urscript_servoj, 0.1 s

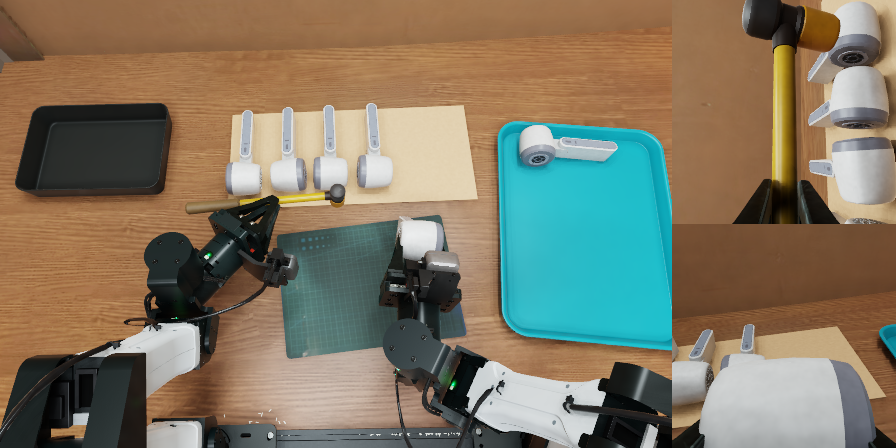R joints 61 88 18 53 64 20, 277 -69 147, 99 -9 -12, -10 -99 -9, 51. L joints 0 88 16 59 37 90, 345 148 141, 78 -60 -18, -23 -1 -97, 13. Camera 65 39 801, 35 2 -94, -1 -100 -2
servoj([1.0678, 1.5347, 0.3164, 0.9313, 1.1247, 0.3507]) # right
rq_move(114) # right
servoj([-0.0010, 1.5376, 0.2711, 1.0323, 0.6447, 1.5721]) # left
rq_move(220) # left

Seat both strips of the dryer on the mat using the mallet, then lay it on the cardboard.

servoj([1.0771, 1.5855, 0.2883, 1.0484, 1.1663, 0.2244]) # right
rq_move(228) # right
rq_move(255) # left
